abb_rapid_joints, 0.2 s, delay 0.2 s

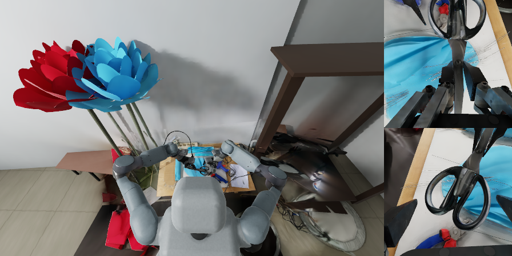R joints 9 52 -54 76 25 -9 -72, 479 -51 114, -19 54 -82, 94 34 0, 101. L joints -29 -53 86 -82 -50 11 50, 492 31 113, -9 -57 -82, -99 16 -1, 15. Camera -125 0 1259, 68 4 -73, 3 -100 -3
T_ROB_R: MoveAbsJ [9.1,51.7,-53.8,76.4,25.5,-9.1,-72.1], vmax, fine, tool0;
T_ROB_R: g_MoveTo 100.6;
T_ROB_L: MoveAbsJ [-29.3,-52.5,85.7,-81.7,-50.4,10.7,50.4], vmax, fine, tool0;
T_ROB_L: g_MoveTo 14.6;

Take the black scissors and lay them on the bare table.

T_ROB_R: MoveAbsJ [10.9,50.3,-53.2,76.3,26.1,-8.8,-74.5], vmax, fine, tool0;
T_ROB_R: g_MoveTo 101.4;
T_ROB_L: MoveAbsJ [-30.1,-46.0,86.5,-86.1,-50.0,11.3,49.0], vmax, fine, tool0;
T_ROB_L: g_MoveTo 0.0;
